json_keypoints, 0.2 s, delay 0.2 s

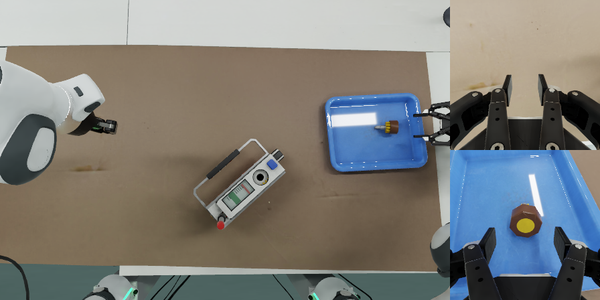R 614 -636 72, 6 79 -61, 100 -6 1, 67. L 566 319 224, 1 0 -100, -15 -99 0, 37. Camera 440 -9 867, 11 1 -99, 1 -100 0
{"right": {"points": [607.6, -731.2, 144.8, 570.7, -633.5, 71.4, 657.9, -639.1, 72.1]}, "left": {"points": [564.6, 319.1, 344.4, 561.1, 291.1, 224.4, 569.9, 347.0, 224.4]}}

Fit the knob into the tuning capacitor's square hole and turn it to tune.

{"right": {"points": [615.4, -728.7, 136.6, 573.5, -632.5, 63.7, 661.2, -634.2, 63.9]}, "left": {"points": [559.7, 318.5, 343.6, 556.1, 290.7, 223.5, 564.6, 346.5, 223.6]}}
